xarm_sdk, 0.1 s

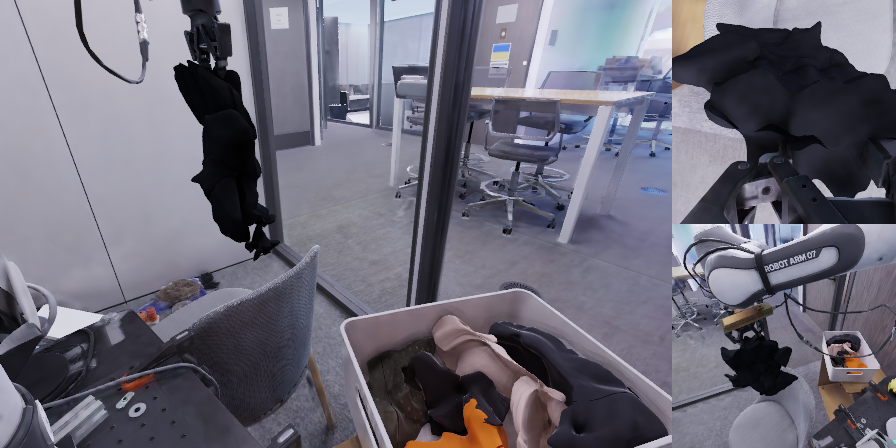R 478 419 543, 2 -3 -100, -2 100 -3, 55. Camera 96 -289 545, 65 63 -42, 68 -73 -3
arm.set_servo_cartesian([477.6, 419.0, 543.5, -178.4, 1.0, -179.1])
arm.set_gripper_position(530)

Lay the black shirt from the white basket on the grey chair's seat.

arm.set_servo_cartesian([490.9, 497.5, 478.5, -180.3, 0.1, -176.7])
arm.set_gripper_position(149)
